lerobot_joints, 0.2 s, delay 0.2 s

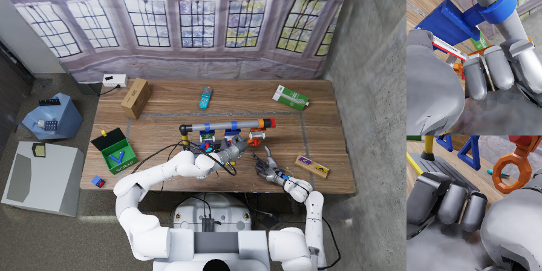R joints -78 -24 19 -102 111 -55 -18, 468 -225 118, 75 55 36, 4 -58 81, 85, tips -66 -110 238, -66 -213 238, -21 -141 139, -5 -146 136, 10 -155 126. L joints 16 35 54 -136 97 -50 -38, 475 -85 265, 93 6 -37, 6 -100 -1, 53, tips -52 132 230, -52 199 230, -19 148 133, 3 148 132, 18 157 122. Camera -38 34 1387, 43 1 -90, -1 -100 -2
{"right_j1.pos": -78.0, "right_j2.pos": -24.4, "right_j3.pos": 19.5, "right_j4.pos": -101.8, "right_j5.pos": 111.3, "right_j6.pos": -54.8, "right_j7.pos": -18.5, "right_grip.pos": 91, "right_thumb_x.pos": -66.2, "right_thumb_y.pos": -109.7, "right_thumb_z.pos": 238.2, "right_index_x.pos": -66.5, "right_index_y.pos": -212.9, "right_index_z.pos": 238.2, "right_middle_x.pos": -21.2, "right_middle_y.pos": -141.2, "right_middle_z.pos": 138.6, "right_ring_x.pos": -5.5, "right_ring_y.pos": -146.1, "right_ring_z.pos": 136.0, "right_little_x.pos": 9.7, "right_little_y.pos": -155.4, "right_little_z.pos": 126.1, "left_j1.pos": 16.5, "left_j2.pos": 34.9, "left_j3.pos": 53.8, "left_j4.pos": -136.0, "left_j5.pos": 97.3, "left_j6.pos": -49.9, "left_j7.pos": -37.9, "left_grip.pos": 54, "left_thumb_x.pos": -51.6, "left_thumb_y.pos": 132.3, "left_thumb_z.pos": 230.1, "left_index_x.pos": -52.4, "left_index_y.pos": 198.7, "left_index_z.pos": 230.1, "left_middle_x.pos": -19.0, "left_middle_y.pos": 147.8, "left_middle_z.pos": 133.2, "left_ring_x.pos": 2.6, "left_ring_y.pos": 148.2, "left_ring_z.pos": 132.1, "left_little_x.pos": 18.4, "left_little_y.pos": 156.7, "left_little_z.pos": 121.6}

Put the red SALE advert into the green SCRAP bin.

{"right_j1.pos": -78.0, "right_j2.pos": -24.4, "right_j3.pos": 19.5, "right_j4.pos": -101.8, "right_j5.pos": 111.3, "right_j6.pos": -54.8, "right_j7.pos": -18.5, "right_grip.pos": 92, "right_thumb_x.pos": -66.2, "right_thumb_y.pos": -110.0, "right_thumb_z.pos": 238.3, "right_index_x.pos": -66.2, "right_index_y.pos": -212.4, "right_index_z.pos": 238.4, "right_middle_x.pos": -21.2, "right_middle_y.pos": -141.2, "right_middle_z.pos": 138.6, "right_ring_x.pos": -5.5, "right_ring_y.pos": -146.1, "right_ring_z.pos": 136.0, "right_little_x.pos": 9.7, "right_little_y.pos": -155.4, "right_little_z.pos": 126.1, "left_j1.pos": 15.2, "left_j2.pos": 33.4, "left_j3.pos": 52.2, "left_j4.pos": -139.5, "left_j5.pos": 89.8, "left_j6.pos": -51.9, "left_j7.pos": -45.5, "left_grip.pos": 10, "left_thumb_x.pos": -51.6, "left_thumb_y.pos": 132.3, "left_thumb_z.pos": 230.1, "left_index_x.pos": -52.3, "left_index_y.pos": 198.6, "left_index_z.pos": 230.0, "left_middle_x.pos": -19.0, "left_middle_y.pos": 147.8, "left_middle_z.pos": 133.2, "left_ring_x.pos": 2.6, "left_ring_y.pos": 148.2, "left_ring_z.pos": 132.1, "left_little_x.pos": 18.4, "left_little_y.pos": 156.7, "left_little_z.pos": 121.6}
